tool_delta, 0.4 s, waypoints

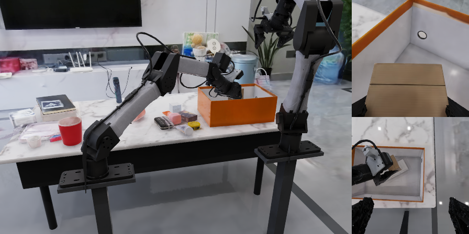R 357 143 1078, -12 86 49, 98 1 21, 94. L 264 374 1157, 63 60 50, 64 -3 -76, 49. Camera 456, 0 38 93, 100 1 0

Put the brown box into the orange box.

R500500500 L485506516502498502456
